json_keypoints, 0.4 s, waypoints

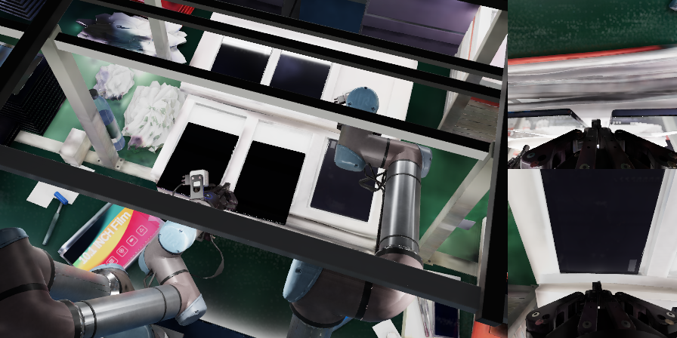R 744 -134 207, 32 -8 -95, 0 100 -8, 1. L 467 187 201, 77 -10 -63, 13 99 0, 1. Camera -91 -73 1493, 44 14 -89, 30 -95 0
{"right": {"points": [706.0, -124.1, 320.9, 744.0, -143.8, 208.3, 743.9, -123.3, 206.5]}, "left": {"points": [373.6, 198.8, 276.2, 467.9, 197.1, 201.2, 465.2, 176.6, 201.2]}}

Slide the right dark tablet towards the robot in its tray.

{"right": {"points": [713.3, -124.2, 294.6, 752.4, -143.4, 182.4, 752.3, -123.5, 180.7]}, "left": {"points": [373.3, 199.3, 274.0, 466.9, 197.7, 198.3, 464.3, 177.8, 198.2]}}
